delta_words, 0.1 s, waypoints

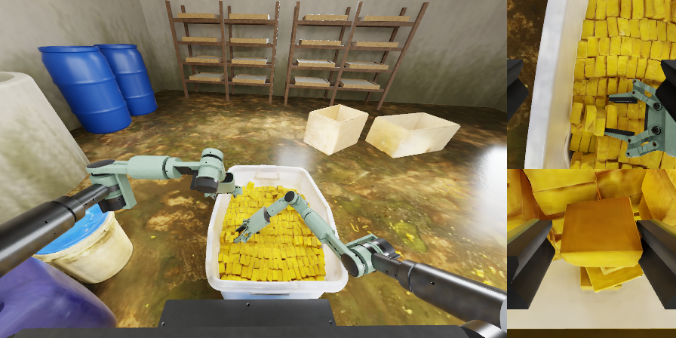R -62 770 467, -70 71 -11, -6 -22 -97, 49. L -112 553 521, -3 91 42, 100 -1 9, 74. Base. Camera 1027, 1 61 79, 100 -2 0

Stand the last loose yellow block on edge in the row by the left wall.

R right 1 down 1 near 1 tipaway 0 open 2 L right 0 open 2 B500500500
